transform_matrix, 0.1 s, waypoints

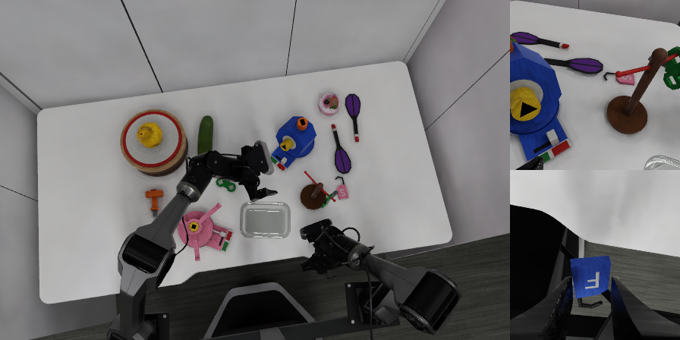R 110 -201 64, -16 -9 -98, 23 -97 5, 27. L 355 -74 136, -1 -70 -72, -100 -4 5, 89. Camera 65 2 1257, 27 -3 -96, -13 -99 0
right matrix: 0.960 0.229 -0.163 0.110 0.216 -0.972 -0.093 -0.201 -0.180 0.054 -0.982 0.064; gripper: 0.027
left matrix: 0.067 -0.998 -0.010 0.355 -0.716 -0.041 -0.697 -0.074 0.695 0.054 -0.717 0.136; gripper: 0.089

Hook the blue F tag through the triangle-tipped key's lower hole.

right matrix: 0.344 0.938 0.043 0.150 0.896 -0.314 -0.314 -0.202 -0.281 0.147 -0.948 0.079; gripper: 0.007
left matrix: 0.060 -0.998 -0.013 0.354 -0.711 -0.034 -0.702 -0.075 0.701 0.052 -0.712 0.141; gripper: 0.090
